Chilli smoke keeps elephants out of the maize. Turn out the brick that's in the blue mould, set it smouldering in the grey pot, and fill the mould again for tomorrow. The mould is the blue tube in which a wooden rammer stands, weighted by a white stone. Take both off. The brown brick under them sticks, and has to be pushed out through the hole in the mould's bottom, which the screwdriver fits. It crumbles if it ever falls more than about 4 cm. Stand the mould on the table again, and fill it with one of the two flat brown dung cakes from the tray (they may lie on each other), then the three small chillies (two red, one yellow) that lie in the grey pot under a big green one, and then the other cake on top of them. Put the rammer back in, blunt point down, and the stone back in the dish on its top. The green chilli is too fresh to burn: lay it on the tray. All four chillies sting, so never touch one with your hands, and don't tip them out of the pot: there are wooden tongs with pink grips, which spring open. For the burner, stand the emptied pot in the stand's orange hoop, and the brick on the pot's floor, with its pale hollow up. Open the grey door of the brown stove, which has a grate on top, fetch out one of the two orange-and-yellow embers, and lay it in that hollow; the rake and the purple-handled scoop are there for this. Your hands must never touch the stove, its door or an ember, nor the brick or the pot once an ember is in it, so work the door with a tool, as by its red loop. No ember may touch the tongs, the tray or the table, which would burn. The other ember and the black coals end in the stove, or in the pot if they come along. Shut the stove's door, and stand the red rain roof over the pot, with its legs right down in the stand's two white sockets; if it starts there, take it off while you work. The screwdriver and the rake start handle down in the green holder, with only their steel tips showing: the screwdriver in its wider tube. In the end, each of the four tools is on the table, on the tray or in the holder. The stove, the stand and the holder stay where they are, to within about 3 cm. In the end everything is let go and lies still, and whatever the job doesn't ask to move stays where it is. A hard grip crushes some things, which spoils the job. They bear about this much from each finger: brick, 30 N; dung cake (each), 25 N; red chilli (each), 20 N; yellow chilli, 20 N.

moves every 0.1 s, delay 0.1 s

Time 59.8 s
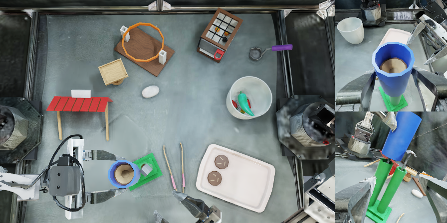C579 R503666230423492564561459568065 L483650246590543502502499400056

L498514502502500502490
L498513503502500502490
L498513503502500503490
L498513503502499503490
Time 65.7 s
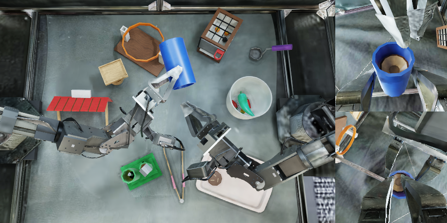C579 R514648287430507571458415468008 L512639304574490566495598521056

R500499509514502503500 L501505498514499507490
R500498508513501504500 L501505497514500507490
R501498507513502503500 L501505497514500507490
R502498506512502503500 L501506497514500507490
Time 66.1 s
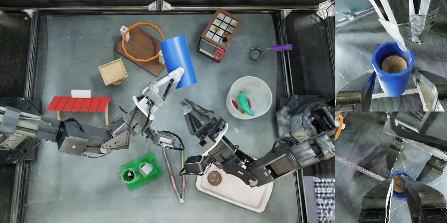C579 R514648288430494572461419456008 L513637303575484565490594534056

R502498504512502504500 L501506497514499506490
R502499505512502503500 L501507496514499507490
R502498506513502503500 L501507496513499507490
R502498506512502503500 L502506495513500507490
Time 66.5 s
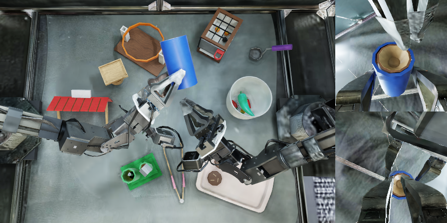C579 R514648288431481570465424445008 L513634302575478562486587547056

R502499506508502502500 L502509497509500506490
R502499505504502501500 L501513499505500505490
R503499505 L501514499503500504490
R503499505 L501514499502500504490
